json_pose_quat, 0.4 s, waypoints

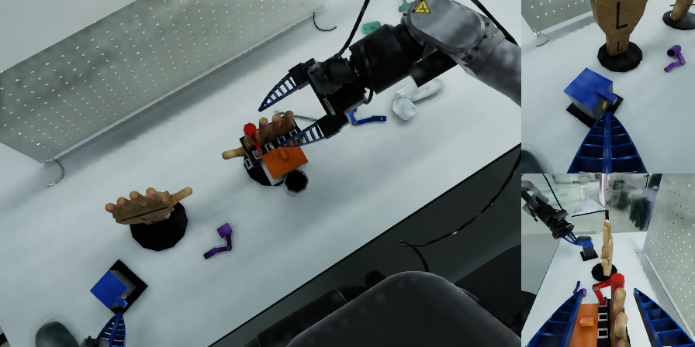R 383 -140 255, 8 93 -35, 100 -8 0, 66. L 256 285 77, 64 -51 -57, -62 -79 0, 0. Camera 189 9 1055, 17 -10 -98, -53 -85 0
{"right": {"position": [0.383, -0.140, 0.255], "rotation": [0.386, -0.604, -0.558, -0.419], "gripper": 0.066}, "left": {"position": [0.256, 0.285, 0.077], "rotation": [0.151, 0.839, -0.289, 0.436], "gripper": 0.000}}

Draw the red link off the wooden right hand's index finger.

{"right": {"position": [0.385, -0.109, 0.225], "rotation": [0.392, -0.602, -0.556, -0.418], "gripper": 0.067}}
